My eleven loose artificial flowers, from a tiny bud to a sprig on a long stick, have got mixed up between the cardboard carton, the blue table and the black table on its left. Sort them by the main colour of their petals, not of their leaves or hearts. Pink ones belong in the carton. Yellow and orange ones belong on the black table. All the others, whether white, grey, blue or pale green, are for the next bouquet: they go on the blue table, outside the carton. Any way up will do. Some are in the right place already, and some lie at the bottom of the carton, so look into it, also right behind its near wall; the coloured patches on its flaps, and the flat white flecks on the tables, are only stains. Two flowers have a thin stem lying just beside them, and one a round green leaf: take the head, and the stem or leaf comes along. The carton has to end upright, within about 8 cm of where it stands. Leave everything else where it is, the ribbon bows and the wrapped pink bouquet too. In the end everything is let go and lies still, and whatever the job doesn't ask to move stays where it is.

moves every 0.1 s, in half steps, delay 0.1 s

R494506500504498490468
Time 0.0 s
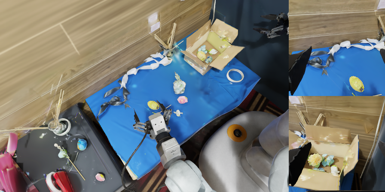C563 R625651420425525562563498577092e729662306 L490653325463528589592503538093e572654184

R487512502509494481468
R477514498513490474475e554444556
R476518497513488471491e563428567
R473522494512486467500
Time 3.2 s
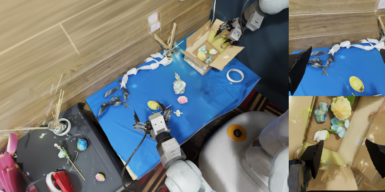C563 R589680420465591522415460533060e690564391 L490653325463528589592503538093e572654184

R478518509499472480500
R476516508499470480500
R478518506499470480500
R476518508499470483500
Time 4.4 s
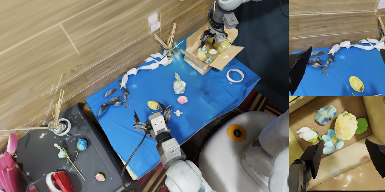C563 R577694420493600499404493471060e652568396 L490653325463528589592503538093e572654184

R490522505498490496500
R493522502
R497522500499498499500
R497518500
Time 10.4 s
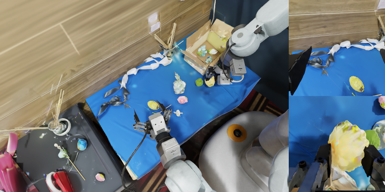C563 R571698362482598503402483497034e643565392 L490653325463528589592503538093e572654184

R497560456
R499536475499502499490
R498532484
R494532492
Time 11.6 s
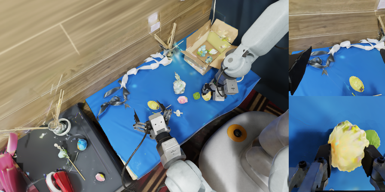C563 R570715354483598502401483499034e632579394 L490653325463528589592503538093e572654184

R497514503e500520506
R499506501500502500528
R496500502500502500528
R496500502500502500525
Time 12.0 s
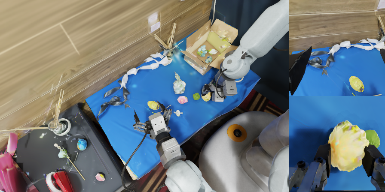C563 R570717354483599503401483499052e632582395 L490653325463528589592503538093e572654184

R497500500500502500510
hold
hold
hold
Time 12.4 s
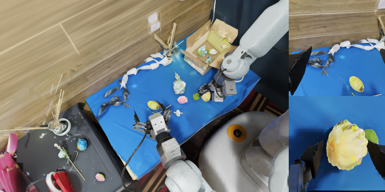C563 R570717354483599503401483500061e633580394 L490653325463528589592503538093e572654184

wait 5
R504470501
R508438500
R510410512499504501500
R516402524497510500500
R517408549499518499500
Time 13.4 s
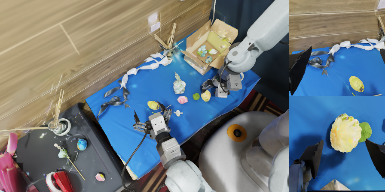C563 R573702356485599502401485505061e641572394 L490653325463528589592503538093e572654184

R516416565497522497500
R515436569497524497500
R509450572497526497500e544460489
R512464563498522496500e529464486
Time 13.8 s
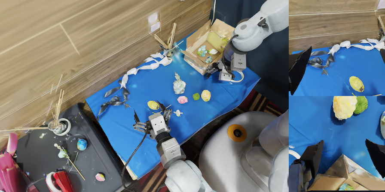C563 R577689368488599501403488521061e653564394 L490653325463528589592503538093e572654184

R511472573501524496500
R515478572497526494500
R513484567498524496500
R512490569498524496500
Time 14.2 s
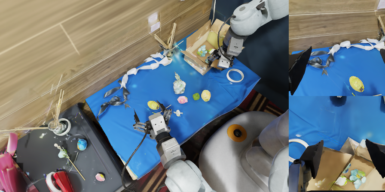C563 R579685381492600502407492537061e657560393 L490653325463528589592503538093e572654184

R516496570497526494500e508492497
R513498567498524496500e504492496
R515502572501522496500
R515508572500524494500
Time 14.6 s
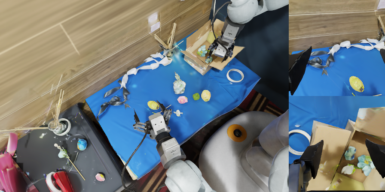C563 R582684394496600501414496551061e659560393 L490653325463528589592503538093e572654184

R515510566500524494500
R515512566500524494500
R518512569500526494500
R518514566500524494500e484504499
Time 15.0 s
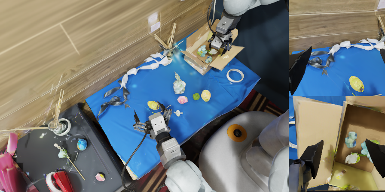C563 R585687407500600501424500565061e657563394 L490653325463528589592503538093e572654184

R518514566500524494500e479504499
R518516574501524493500
R518516569503524494500
R516524565503522494500
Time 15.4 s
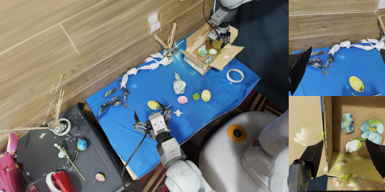C563 R589690420504600500436503577061e654566395 L490653325463528589592503538093e572654184

R518530563500522494500
R519534562500522494500
R519544553503520494500e469528504
R515550539501514496500e468526502
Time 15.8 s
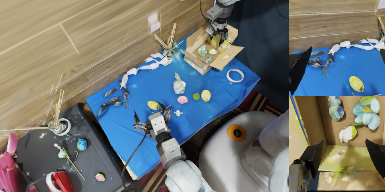C563 R591697430508600499448505585061e650572397 L490653325463528589592503538093e572654184

R517546532501508496500
R514538526503508497500
R506520514
R506518505
